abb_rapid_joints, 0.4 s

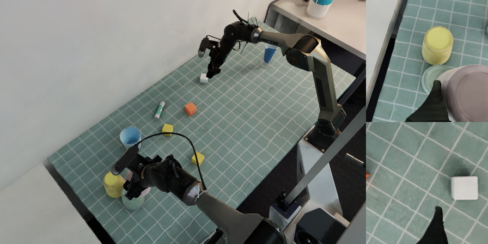R joints 5 124 -102 13 57 -33, 491 -214 82, 23 19 -96, 53 -85 -4, 62. L joints 2 67 -46 11 39 -18, 298 330 174, 53 12 -84, 22 -98 0, 61. Camera -30 456 985, 39 -38 -84, -69 -72 0
T_ROB_R: MoveAbsJ [4.5,123.5,-102.0,12.9,57.5,-33.0], vmax, fine, tool0;
T_ROB_R: g_MoveTo 61.7;
T_ROB_L: MoveAbsJ [2.4,67.5,-45.8,10.6,39.0,-18.4], vmax, fine, tool0;
T_ROB_L: g_MoveTo 60.8;

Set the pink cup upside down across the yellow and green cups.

T_ROB_R: MoveAbsJ [4.6,123.5,-101.2,12.8,56.6,-33.0], vmax, fine, tool0;
T_ROB_R: g_MoveTo 60.8;
T_ROB_L: MoveAbsJ [1.6,67.0,-45.7,11.9,38.6,-19.5], vmax, fine, tool0;
T_ROB_L: g_MoveTo 53.7;
